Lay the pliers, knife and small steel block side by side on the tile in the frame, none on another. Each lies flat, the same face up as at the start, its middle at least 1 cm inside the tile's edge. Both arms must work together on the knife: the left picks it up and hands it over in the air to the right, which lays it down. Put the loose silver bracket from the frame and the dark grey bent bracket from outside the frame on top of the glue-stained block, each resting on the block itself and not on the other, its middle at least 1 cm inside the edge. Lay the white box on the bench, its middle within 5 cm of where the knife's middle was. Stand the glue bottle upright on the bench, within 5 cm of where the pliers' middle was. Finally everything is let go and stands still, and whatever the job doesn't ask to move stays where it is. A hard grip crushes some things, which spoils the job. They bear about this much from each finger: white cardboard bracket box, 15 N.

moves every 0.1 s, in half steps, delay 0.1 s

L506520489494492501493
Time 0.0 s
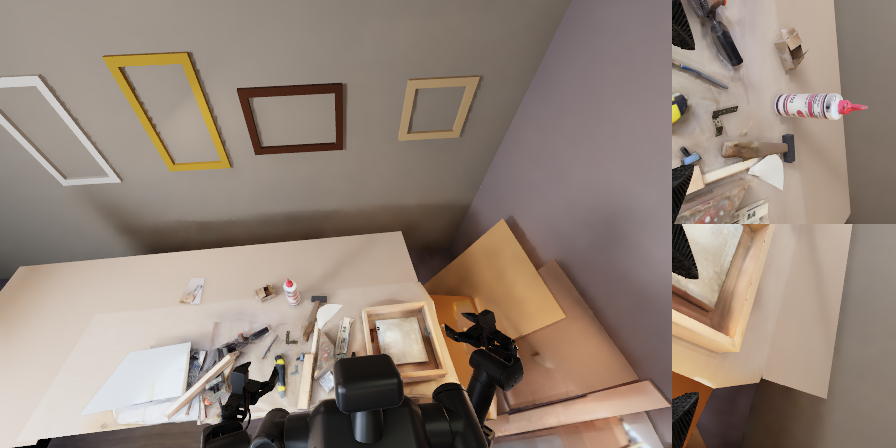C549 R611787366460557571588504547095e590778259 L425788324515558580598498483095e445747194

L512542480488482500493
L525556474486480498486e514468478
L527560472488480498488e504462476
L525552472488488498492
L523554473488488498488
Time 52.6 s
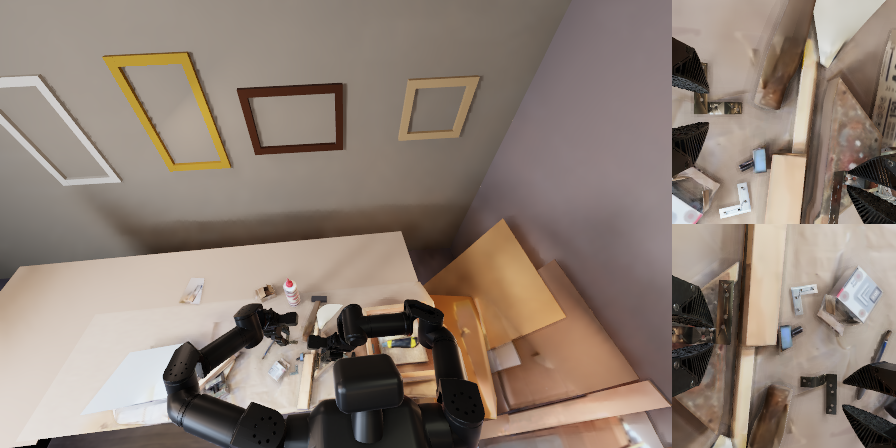C549 R477822337462592507501492600015e574738334 L438822355526596500502500400028e388718287

R504512501
R504512501
R502512500
R502512500
R502510498
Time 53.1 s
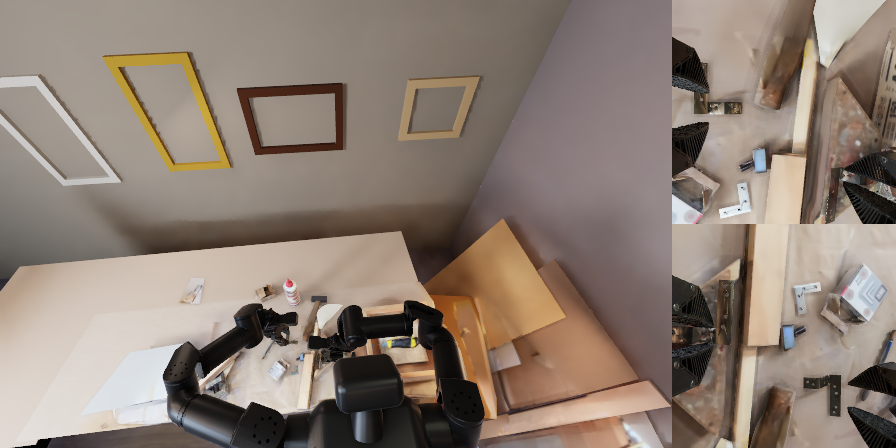C549 R477824337462592507501492600015e574739333 L438822355526596500502500400028e388718287

R502506498500500500514
R502504500500500500508
R502504500500500500506
R504504501
R504502501
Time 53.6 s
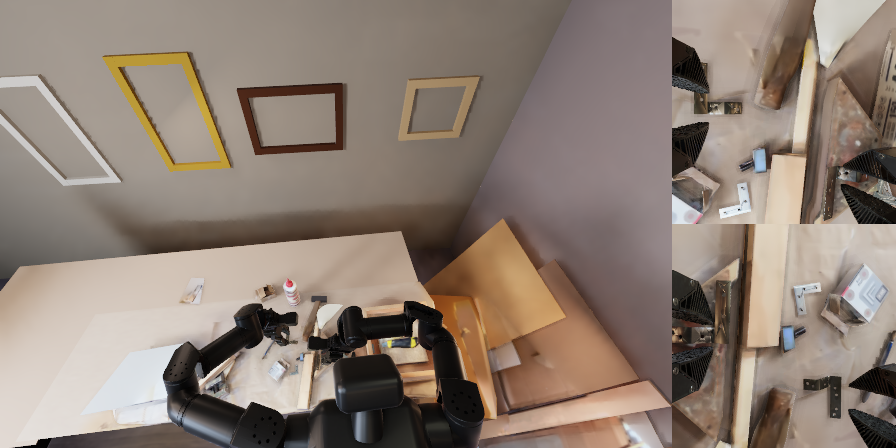C549 R476825337462592507501493600022e574739333 L438822355526596500502500400028e388718287

R504502501
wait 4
R504488499500500500507
R510478500500500500507
R508470501500500500505
R508474503
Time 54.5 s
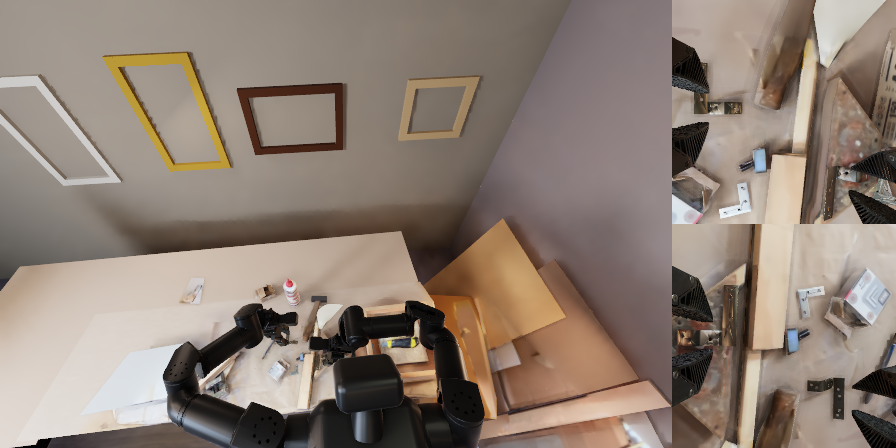C549 R478824336462592507501493600027e575739333 L438822355526596500502500400028e388718287

R506472503502500502536
R508472501502502500535
R508470501500502500526
R502478500500500502510e507474509
R501488504e505478509
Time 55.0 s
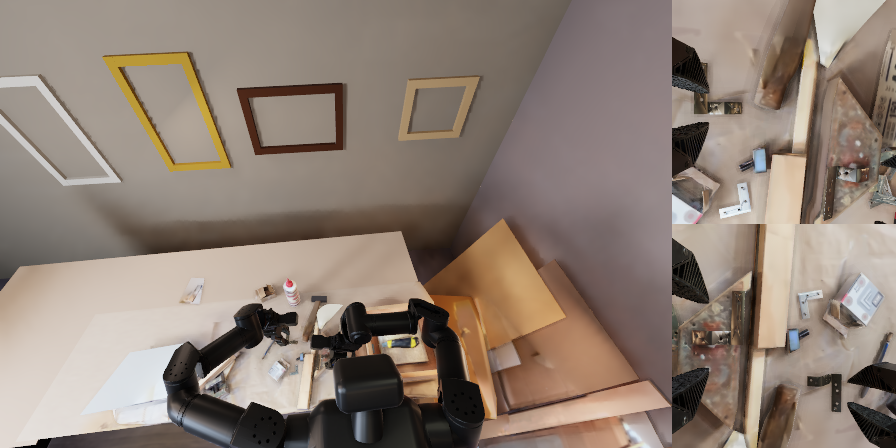C549 R480817336462592507502493600061e577736334 L438822355526596500502500400028e388718287

R503498507
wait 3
Re500498502
R496500501502496500500e500496502
R492502501504492503500e500496502
R486504500505488505500e502494502
